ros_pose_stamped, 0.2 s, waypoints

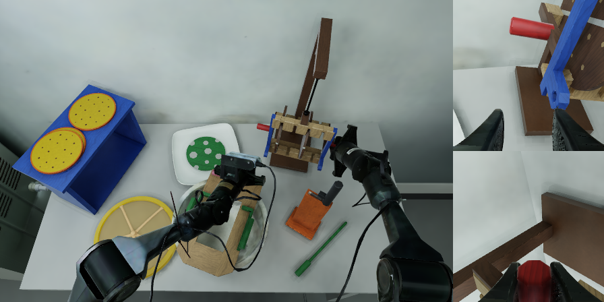R 470 -311 189, 74 3 -68, -66 22 -71, 17. L 417 -57 191, 83 -43 -36, -36 -90 23, 29. Camera -2 -11 944, 51 2 -86, 0 -100 -2
right_pose: {position: {x: 0.4699, y: -0.3114, z: 0.1890}, orientation: {x: -0.577, y: 0.710, z: -0.239, w: 0.324}}
right_gripper: {position: 0.0170}
left_pose: {position: {x: 0.4166, y: -0.0575, z: 0.1907}, orientation: {x: 0.818, y: -0.093, z: 0.531, w: 0.200}}
left_gripper: {position: 0.0289}

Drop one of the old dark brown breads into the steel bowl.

right_pose: {position: {x: 0.4699, y: -0.3113, z: 0.1889}, orientation: {x: -0.578, y: 0.710, z: -0.239, w: 0.324}}
right_gripper: {position: 0.0000}
left_pose: {position: {x: 0.4110, y: -0.0777, z: 0.2068}, orientation: {x: 0.790, y: -0.102, z: 0.582, w: 0.163}}
left_gripper: {position: 0.0292}
